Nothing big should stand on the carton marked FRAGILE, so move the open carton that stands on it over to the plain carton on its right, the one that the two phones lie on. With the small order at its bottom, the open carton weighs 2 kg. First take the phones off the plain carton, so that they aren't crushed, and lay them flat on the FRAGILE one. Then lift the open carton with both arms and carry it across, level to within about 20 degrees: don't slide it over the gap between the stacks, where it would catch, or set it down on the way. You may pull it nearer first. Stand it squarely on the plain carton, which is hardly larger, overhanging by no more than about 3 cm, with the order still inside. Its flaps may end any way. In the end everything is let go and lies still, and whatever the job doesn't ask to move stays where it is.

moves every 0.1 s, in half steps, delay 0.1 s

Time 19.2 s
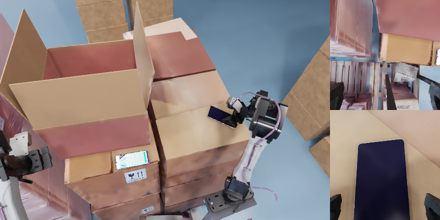C554 R587746421439569538550496587089 L392679328486588546594498533090

R483492491495498507500
R483492491495498507500
R483492491497498508500
R483492491497498508500
R483492491495498507500
R483492491495498507500
R483492491497498508500
R491510493497496508500
R497524491497496508500
R499528494497494508500
R500524500499496506500
R503514509
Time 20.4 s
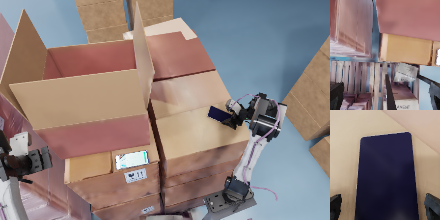C554 R586752420437569535548499588089 L392679328486588546594498533090

R502506510
R500502510
R497502508
R497502506
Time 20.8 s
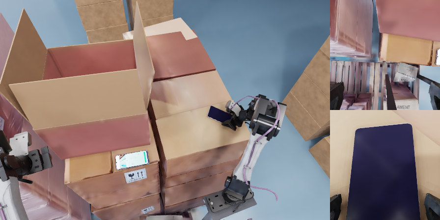C554 R587755421437569535548498588089 L392679328486588546594498533090

R497504506503500505500
R495506503
R495508503
R494510501
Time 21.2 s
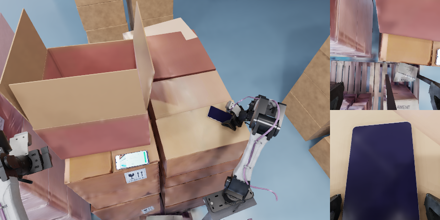C554 R587756421437569536548497588089 L392679328486588546594498533090

R494508499
R494508499
R496508499
R494508499
R494508499
R494508499
R494508499
R494508499
R496508499
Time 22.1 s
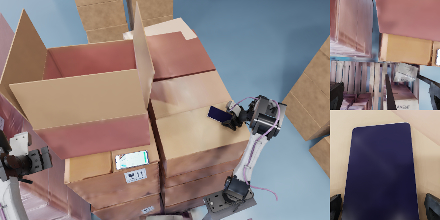C554 R587756421436568537548497588089 L392679328486588546594498533090

R496508499
R496508499
R498508500
R498508500
R498508500
R498508500
R498508500
R498508500
R498508500498498498460
R498508498498500498460
R498510498498500498460
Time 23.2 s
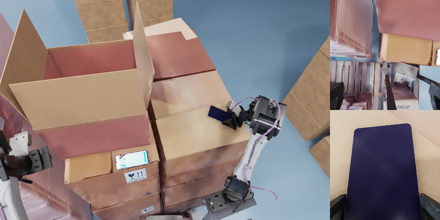C554 R587755422435566537548497588077 L392679328486588546594498533090

R499508496496500497460
R498508498496498497460
R498482498
R498456498
R491416491
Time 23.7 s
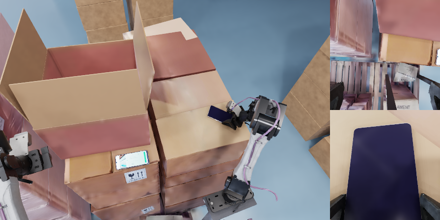C554 R587755422435567537548497588077 L392679328486588546594498533090

R482376485498496498490
R448358456500488498490
R416352437506480499490
R384388408506472499490
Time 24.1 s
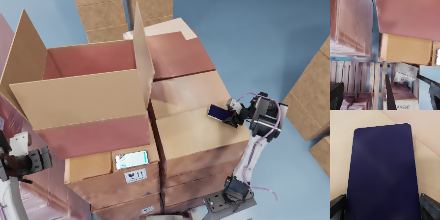C554 R585746419437569535546498589077 L392679328486588546594498533090

R369432387502468502490
R368464381500468502490
R376470386502468500490
R382466395506470499490
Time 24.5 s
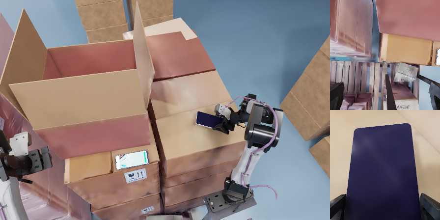C554 R565739401432570522531500595077 L392679328486588546594498533090

R385460404510470500490
R384464408510472500490
R382468407508474501490
R378472411506478501490
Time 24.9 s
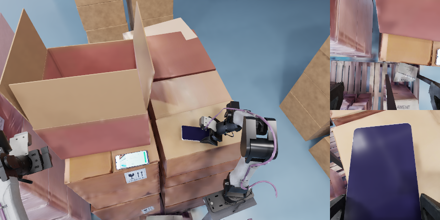C554 R545738383430571510512497599077 L392679328486588546594498533090

R375474416506482503490
R371474430506486503490
R368476440506490503490
R361474457505496505490
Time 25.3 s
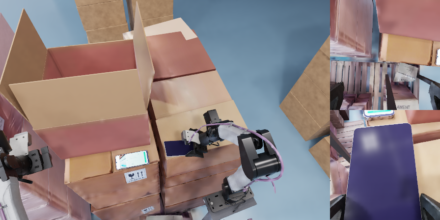C554 R524738366431572498494497600077 L392679328486588546594498533090

R357474468505500505490
R351472482505504507490
R345474493505508507490
R337470508507510509490
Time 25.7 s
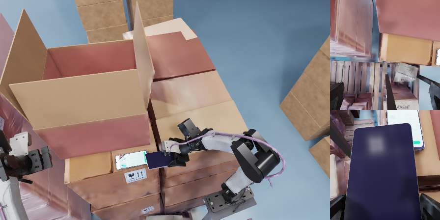C554 R503740355434574490484499599077 L392679328486588546594498533090

R328460516510512514490
R323454518510510516490
R324454514510510516490
R325454508510508516490
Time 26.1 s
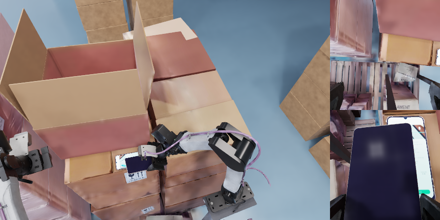C554 R478742353436576489482499598077 L392679328486588546594498533090

R325454504508506515490
R328454500506506513490
R328454498506504513490
R331458497504504513490
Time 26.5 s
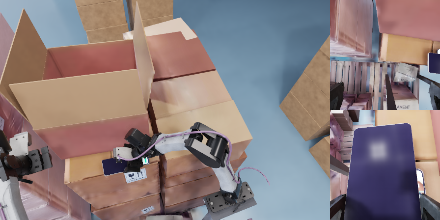C554 R451743351434575490481496598077 L392679328486588546594498533090

R333464495504504513490
R358484505504504513490
R381498512504504511490
R416506520504504511490
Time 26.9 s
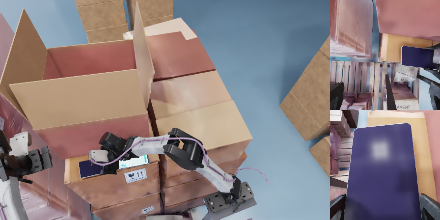C554 R426745350432573490480494598077 L392679328486588546594498533090

R432504524504506513490
R455480519504504513490
R463456515506504515490
R472446512506504515490
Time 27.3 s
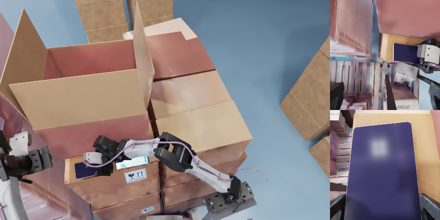C554 R419754352432573490481495598077 L392679328486588546594498533090

R474446510506504515490
R474446510506504515490
R474446510506504515490
R474446510506504515490
R474446510506504515490
R476448509504502513490
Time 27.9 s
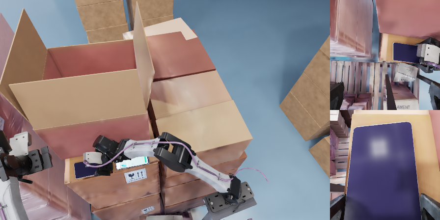C554 R419754352432573491482494598077 L392679328486588546594498533090

R477450507504500513490
R481454503502500512490
R486462502503500509490
R490466500503500509490
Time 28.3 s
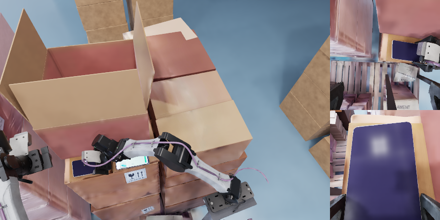C554 R417751353430571493483493598077 L392679328486588546594498533090

R490468500503498507490
R490468499501498506490
R490468499501498506490
R490468499501498506490
R492468499501498506490
R492468499501498506490
R492470499501498506490
R492470499501498506490
R492470499501498506490
R492470499501498506490
R492470499501498506490
R492472499501498506490
R494474499501498506490
R494476497
R494476497
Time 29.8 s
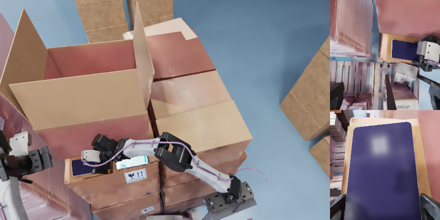C554 R417751353430571493483492598077 L392679328486588546594498533090

R494482497
R494488497
R494496497
R496506497
R498518498
R501530496
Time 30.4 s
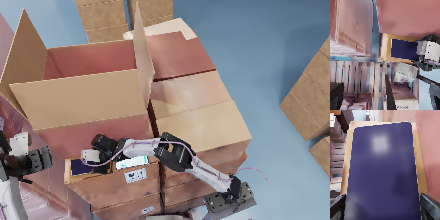C554 R416750354428569494483491598077 L392679328486588546594498533090

R510544498497498493490
R522560499494498485490
R524560500494498485490
R523560497494498485490
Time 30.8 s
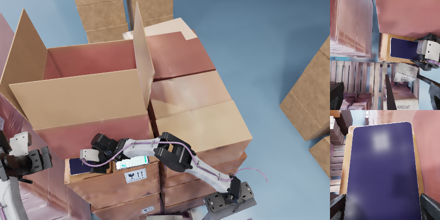C554 R415749354427568494484491598077 L392679328486588546594498533090

R519556495494498487490
R517554496496498489490
R515552496496498489490
R515552496496498489490
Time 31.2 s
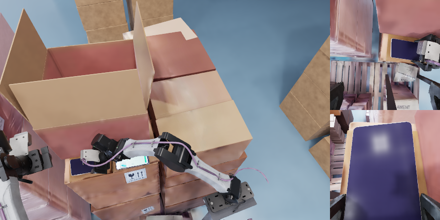C554 R416750354428569494483491598077 L392679328486588546594498533090

R515552496496498489490
R515552496496498489490
R515552496496498489490
R514552498496498489490
R515546496495498491490
R512530498497498493490
R508516499
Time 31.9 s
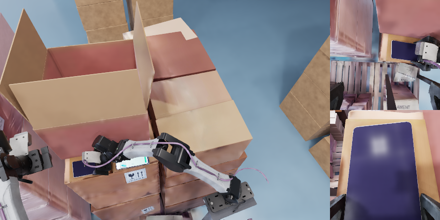C554 R417754353430571493483493598077 L392679328486588546594498533090

R508516499
R508516499
R508516499
R508516499
R508514501
R506514501
R506514499
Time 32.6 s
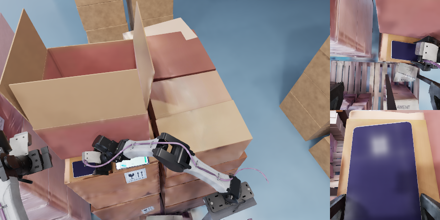C554 R417754353430571492482493598077 L392679328486588546594498533090

R506514501
R506514501
R506514499
R506514501
R506514501
R506512501499502496514
R506510499
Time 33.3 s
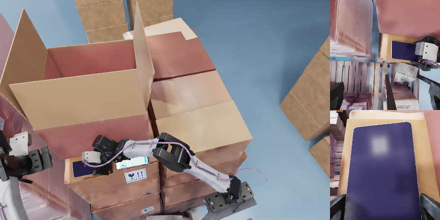C554 R417754353430571492482494598077 L392679328486588546594498533090

R506508501499502496508
R508506499
R509488497
R509470497
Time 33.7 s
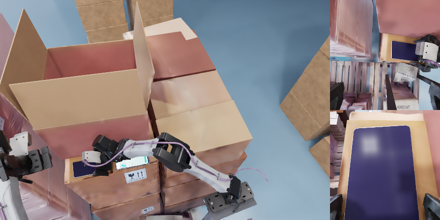C554 R416754353430571491482494598086 L392679328486588546594498533090

R522436485
R534402473
R562368467501512504500
R578348465502522512500
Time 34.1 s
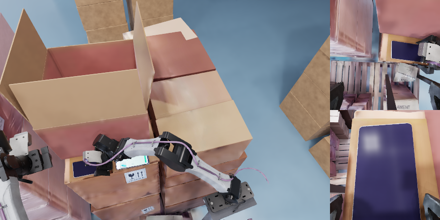C554 R420750352432572491482495598086 L392679328486588546594498533090

R590356477500540524500
R585370497501556535500
R584388517500570542500
R580394530499576546500
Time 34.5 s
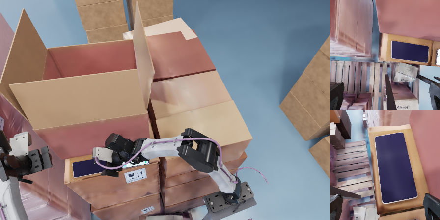C554 R436730347425566502497494600086 L392679328486588546594498533090

R578388536498580550493
R579378538500580553493
R585374539500582555493
R593378540500584555500
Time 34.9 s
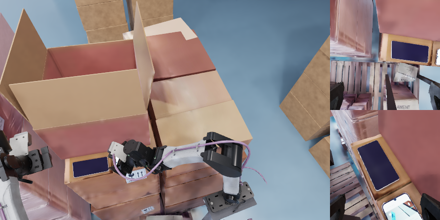C554 R449718348418551527530497595080 L392679328486588546594498533090

R599386541498584554495 L495496509511502506500
R607394542496586552500 L489490519523506511500
R615398544496586552495 L482482536541510520492
R621400543496588550500 L474468549554514528492
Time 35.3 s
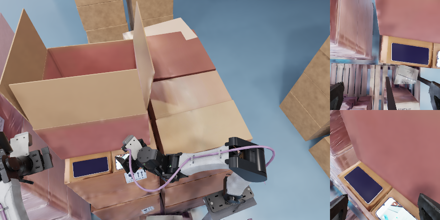C554 R461702351423532555560508580074 L392679329485585550595498532088

R627406541496588550494 L464456563570518535489
R631412540495588548500 L458444575579520540493
R637420543495588546495 L457436583584524545491
R639424543494588542500 L459424587588526550494
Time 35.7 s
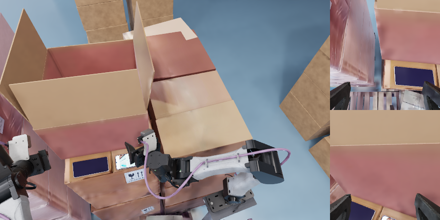C554 R475686355441516579580528554067 L388680335479566572596502527074

R618424562497576536500 L461416583586524549492
R596420577497564532500 L467410574582522549495
R567442577499546520500 L475408559570518543495
R548462572500532510500 L481412544561516538500
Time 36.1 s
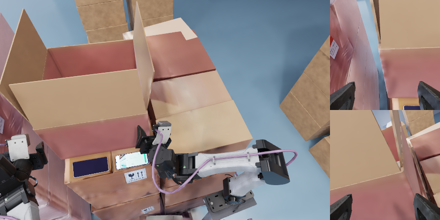C554 R487675364466509594586544526066 L383677345478535591597510520065

R528484541500518502500 L488428528544512527500
R517498519498510498500 L492448515530508519500
R510502503499506496500 L497464508519504511500
R510502501499506496500 L497476504513502508500
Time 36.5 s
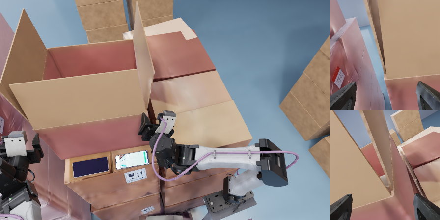C554 R491671371474508596586548519066 L381670349480515597597518518063

R512504502501506496500 L498488502508502503500
R512504502500506498500 L498494500506502503500
R512502502500506498500 L498496500
R512504502500506498500 L496498499
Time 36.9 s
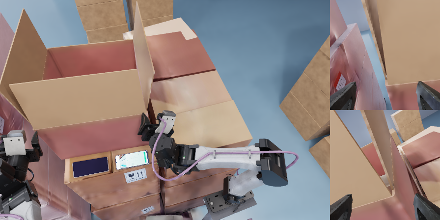C554 R490671371474508596586547519066 L381668350480512597596520518063

R514504502500506498500 L496498499
R514504502500506498500 L496498499
R514504502500506498500 L496498499
R514504502500506498500 L496498499
R514504502500506498500 L496498499
R514504502500508498500 L496498499
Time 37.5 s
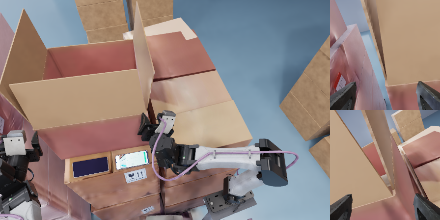C554 R490671370473508596586548520066 L381668350480511597596520517063

R514504502500508498500
R514504502501508496500
R514504502500508498500
R514504502500508498500
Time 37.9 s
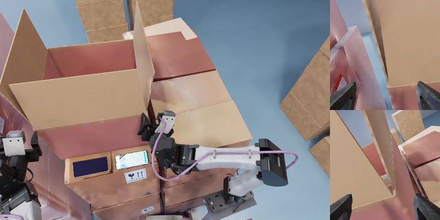C554 R490671370473508596586548520066 L381667350480509598596520518063

R514504502500508498500
R514504502501508496500
R514504502500508498500
R514504502500506498500
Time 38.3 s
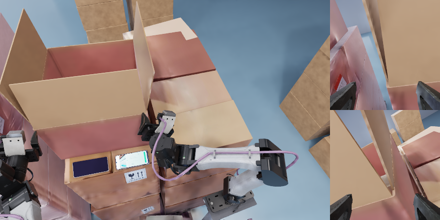C554 R490671371474508596586548519066 L381667350480509598596520517063

R512504502
R512504502
R512504502
R512504502 L515494510499498494500
R512506502 L531486521500498488500
R510506501 L557472539499498480500
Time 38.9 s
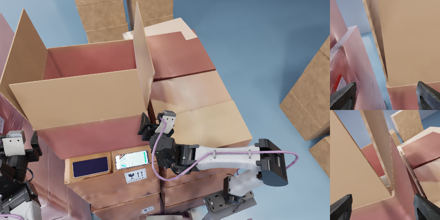C554 R491671371474508596586548519066 L382667350480510598597519517063

R508504499 L571454549500498474500
R508504499 L565440554500492474500
R508504499 L549446554498488473500
R506506499 L524466556493486479500
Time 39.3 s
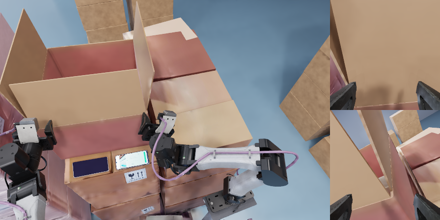C554 R491671371475508597586548518066 L395661359487511599599508512063

R506506499 L508476556489486482500
R506506499 L498482554488486488500
R506506499 L494478552487488492500
R506506499 L495478550488492496500
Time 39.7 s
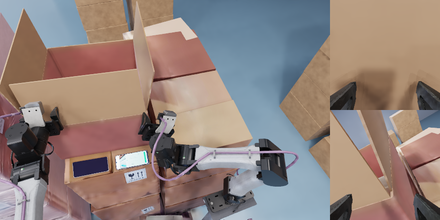C554 R491671371476508597586548518066 L398659370485518597599500515063

R506504499 L496478552488494498500
R504500499 L499482532492496499500
L502486514
L504488499
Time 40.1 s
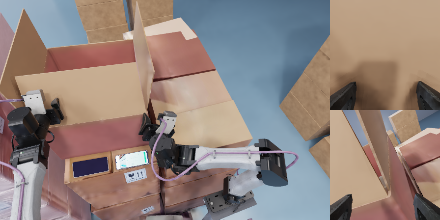C554 R492671371476508597587547517066 L397658377483524596598499517063

L504484499
L504480499
L504478499
L504478499
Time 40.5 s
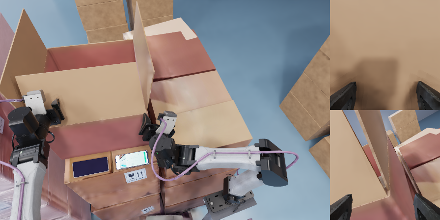C554 R492671371476508597587546517066 L397659377483525595598499518063

L504478501
L504478501
L504478499
L504478501
L504478501
L504478501
L504478501
L504478499
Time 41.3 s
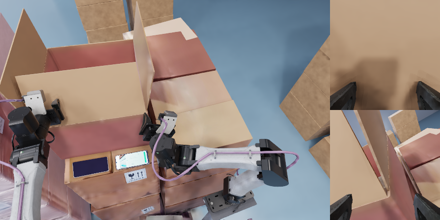C554 R492671371476508597587547517066 L397658377483525595598499518063

L504480501
L502490500
L502496498
hold
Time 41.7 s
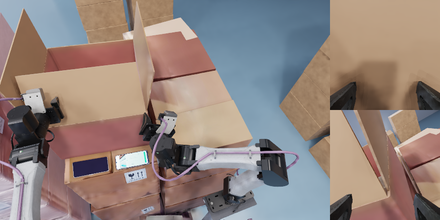C554 R492671371476508597587547517066 L397656377483524595598499518063

hold
L502496500
L502496500
L502496500
L502496500
L502496500
L498504516494500499500
L495514534484500498500
L490534555474500496500
L488556563464500495500
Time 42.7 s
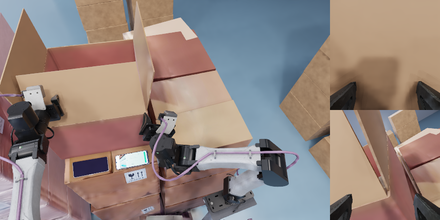C554 R492671371476508597587547517066 L397656381483527595598499518063

L489580557458500494500
L491592549456500493500
L493602535455500493500
L496608528455500493500
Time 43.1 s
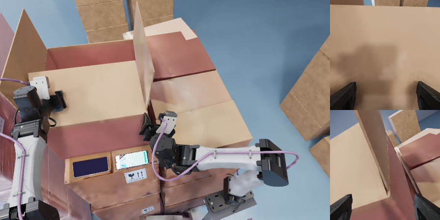C554 R492671371476508597587547517066 L394665392484544589598498519063

L498608512458502494500
L500606502462502496500
L501584492472502498500
L501562492482502499500
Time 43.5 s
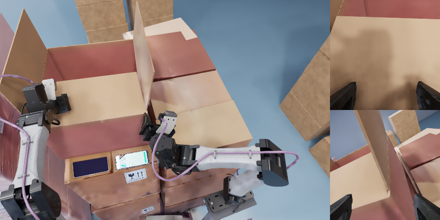C554 R492671371476508597587547517066 L394680395486560578598498519063

L505522481495502503500
L507500469503502505500
L510470445513502506500
L515440425521502507500
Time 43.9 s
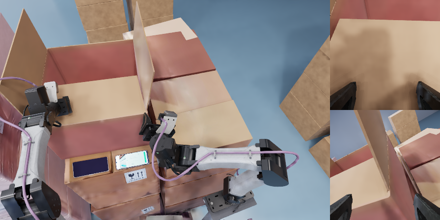C554 R492671371476508597587547517066 L394682394485560578598499519063

L515426399535502509500
L511416386549502511500
R498500502501500492500 L505430373555502512500
R496498501502500486500 L499436374559502513500
